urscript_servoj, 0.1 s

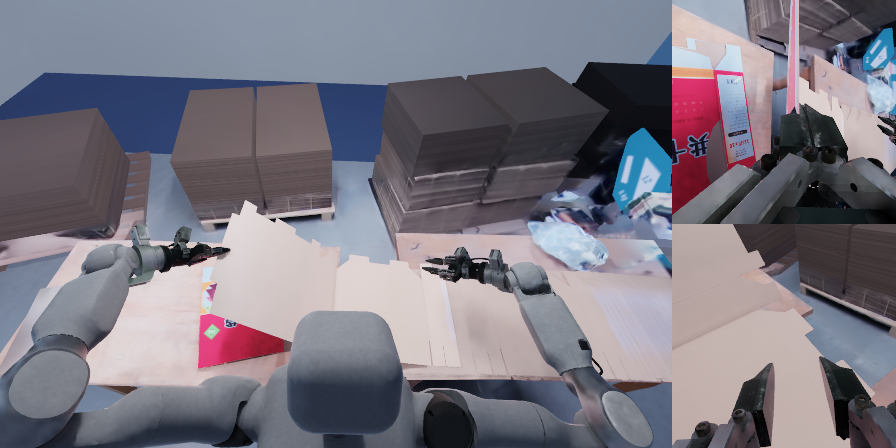R joints -123 2 90 95 65 -13 -58, 479 -297 253, 41 78 -48, 88 -47 -2, 35. L joints 50 56 5 -106 -149 41 45, 416 343 389, 56 -61 -57, -1 -69 72, 2. Camera -88 15 1165, 63 1 -78, 4 -100 2
servoj([-2.1382, 0.0298, 1.5693, 1.6637, 1.1421, -0.2309, -1.0197]) # right
rq_move(155) # right
servoj([0.8733, 0.9710, 0.0801, -1.8506, -2.6076, 0.7214, 0.7800]) # left
rq_move(249) # left

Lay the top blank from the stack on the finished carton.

servoj([-2.1484, -0.0191, 1.5583, 1.6602, 1.1660, -0.1988, -1.0187]) # right
rq_move(164) # right
servoj([0.9280, 1.1141, 0.1083, -1.8060, -2.5967, 0.7117, 0.8984]) # left
rq_move(255) # left
